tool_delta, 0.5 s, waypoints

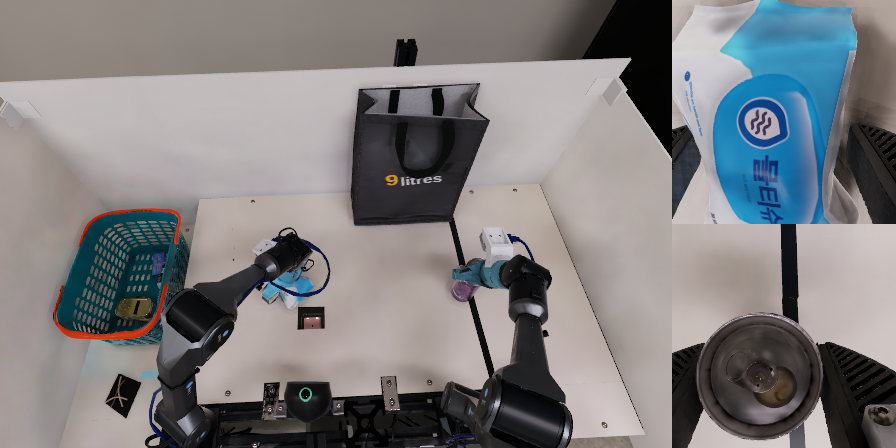R 332 837 391, -1 89 46, 100 0 2, 57. L -143 943 412, -20 97 13, 61 2 79, 84. Camera 1114, -1 84 54, 100 1 0

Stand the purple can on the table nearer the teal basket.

R515481471502499496459 L522487465499500503459
